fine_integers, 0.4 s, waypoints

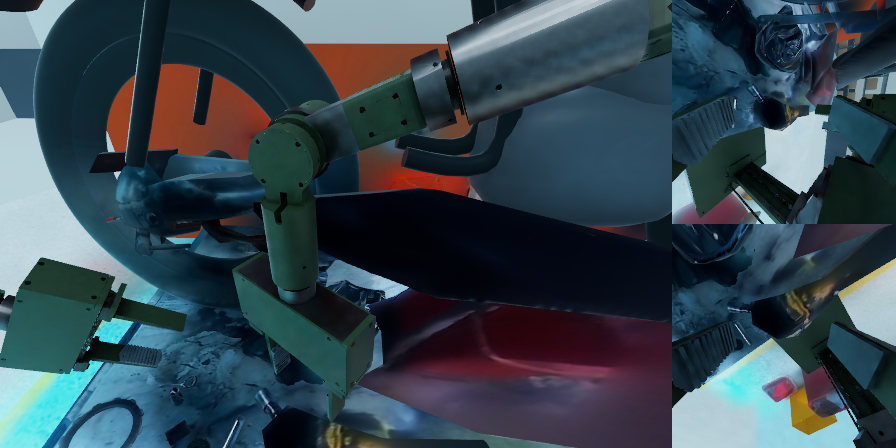R 361 32 207, 0 -1 -100, -64 -77 1, 86. L 415 229 217, 22 -79 -57, -2 -59 81, 86. Base. Head 0 32. Camera 133 -2 576, 85 -1 -53, -1 -100 0
36142,3170,20694,29406,-10726,21,8580,41537,22918,21744,21917,1050,2494,8593,0,0,0,-4,5562

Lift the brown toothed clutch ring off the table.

36160,3122,20687,29395,-10742,30,8579,41541,22918,21732,21918,1049,2500,8600,-63,1955,21,0,5559
